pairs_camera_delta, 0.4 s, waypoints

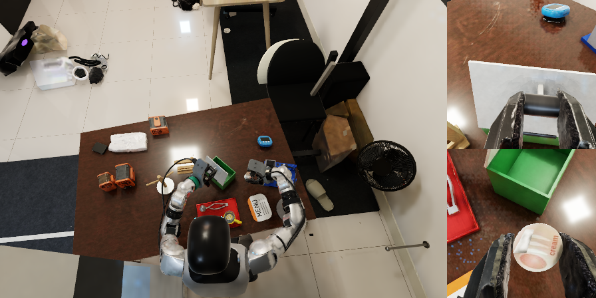R 116 121 1070, -72 13 68, 30 -83 47, 34. L -48 92 1058, 63 -41 66, 73 61 -32, 28. Camera 1135, -1 -46 -89

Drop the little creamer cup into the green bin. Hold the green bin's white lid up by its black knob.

R: position x=-53 y=-18 z=+19 rotation rx=+5.3 ry=-5.8 rz=+1.6 grip=-7 | L: grip=-6
